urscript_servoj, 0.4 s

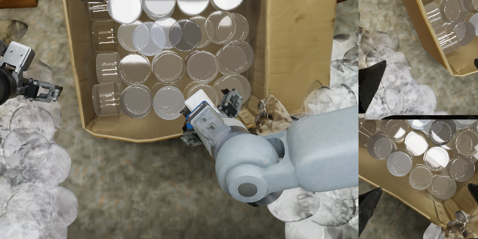R joints 34 52 -90 134 113 -19 68, 414 -54 396, 63 15 -77, 58 -75 33, 101. L joints 94 22 -43 -119 -112 32 -19, 470 297 421, 47 -13 -87, -35 -93 -5, 101. Camera 103 4 1195, 33 0 -94, -1 -100 0
servoj([0.5951, 0.9063, -1.5752, 2.3352, 1.9727, -0.3392, 1.1853]) # right
rq_move(1) # right
servoj([1.6332, 0.3814, -0.7455, -2.0856, -1.9533, 0.5629, -0.3302]) # left
rq_move(1) # left

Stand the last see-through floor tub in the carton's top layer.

halt
